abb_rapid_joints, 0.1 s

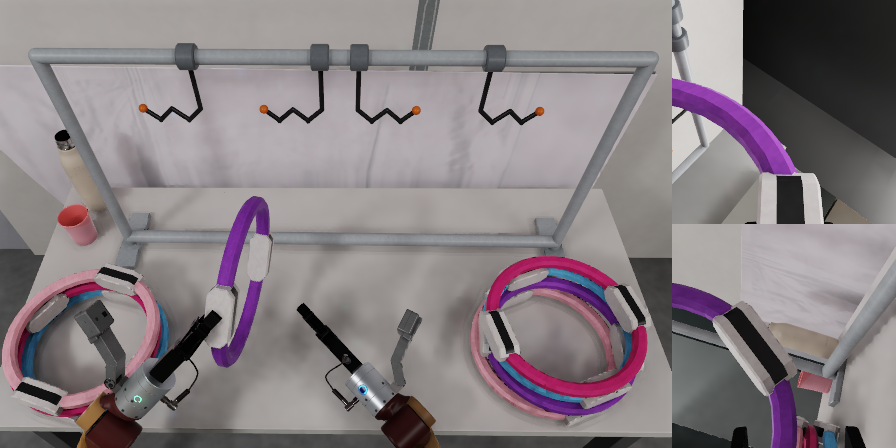R joints 3 3 -22 -85 74 16 18, 492 54 115, 74 66 13, 27 -12 -96, 57. L joints 9 40 3 -100 -96 17 -64, 388 169 315, 36 -69 62, -81 10 58, 38. Camera 1 1 1008, 62 -1 -79, -2 -100 -1
T_ROB_R: MoveAbsJ [2.5,2.8,-22.3,-85.3,74.0,15.8,18.2], vmax, fine, tool0;
T_ROB_R: g_MoveTo 56.7;
T_ROB_L: MoveAbsJ [9.0,39.8,3.0,-100.3,-95.9,17.3,-64.0], vmax, fine, tool0;
T_ROB_L: g_MoveTo 37.9;

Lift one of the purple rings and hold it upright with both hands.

T_ROB_R: MoveAbsJ [3.9,1.5,-22.3,-83.1,76.4,17.9,19.0], vmax, fine, tool0;
T_ROB_R: g_MoveTo 56.2;
T_ROB_L: MoveAbsJ [6.1,36.6,6.3,-98.8,-97.1,18.4,-64.9], vmax, fine, tool0;
T_ROB_L: g_MoveTo 0.0;
